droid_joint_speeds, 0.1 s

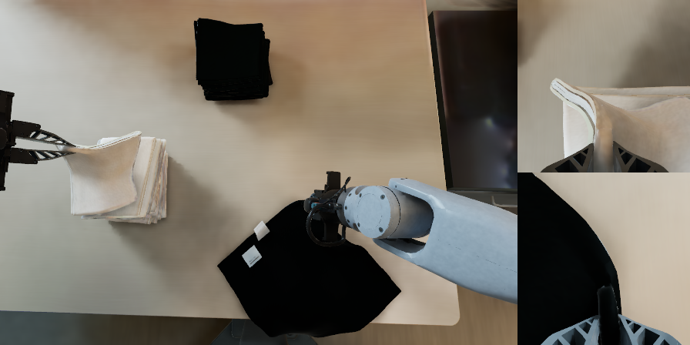R joints -12 -40 -30 -101 41 25 18, 366 -109 34, 16 36 -92, 99 -7 14, 9. L joints -20 -20 36 -75 -42 -15 -70, 437 335 243, 12 -54 -83, -98 6 -17, 9. Camera 304 -5 693, 20 3 -98, 1 -100 -3

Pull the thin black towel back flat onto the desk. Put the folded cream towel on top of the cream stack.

[-0.03, -0.08, 0.05, 0.13, 0.03, 0.01, -0.06, 1.00, 0.18, -0.17, 0.00, 0.24, -0.09, -0.15, 0.08, 1.00]
